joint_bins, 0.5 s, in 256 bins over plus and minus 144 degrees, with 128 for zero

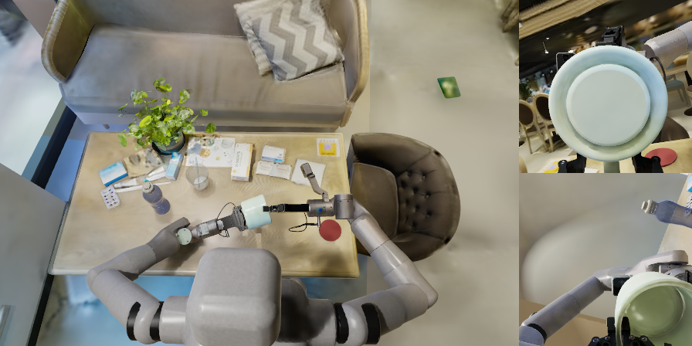R joints 22 50 -40 -99 108 54 36, 332 -37 291, -4 100 6, 26 7 -96, 6. L joints -31 47 79 -84 -38 -55 -18, 348 9 186, 24 -93 27, -92 -31 -26, 47. Camera -7 -39 1275, 43 2 -90, 1 -100 -2

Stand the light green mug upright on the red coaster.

128 140 128 120 137 126 112 0 133 152 124 112 118 137 124 228
